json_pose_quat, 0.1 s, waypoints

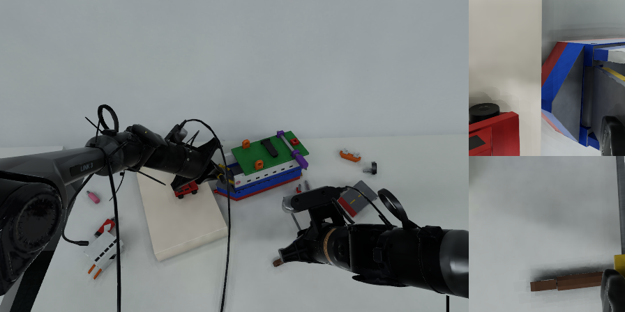R 294 -87 76, 50 14 -85, 28 -96 0, 12. L 462 85 81, 35 -55 -76, 29 -71 65, 4. Camera 37 36 585, 68 1 -73, -1 -100 -3
{"right": {"position": [0.294, -0.087, 0.076], "rotation": [0.037, -0.953, -0.135, -0.269], "gripper": 0.012}, "left": {"position": [0.462, 0.085, 0.081], "rotation": [0.326, 0.916, 0.201, 0.121], "gripper": 0.004}}

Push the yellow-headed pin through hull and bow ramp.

{"right": {"position": [0.307, -0.050, 0.062], "rotation": [0.033, -0.951, -0.137, -0.274], "gripper": 0.000}, "left": {"position": [0.461, 0.086, 0.081], "rotation": [0.328, 0.915, 0.204, 0.115], "gripper": 0.000}}
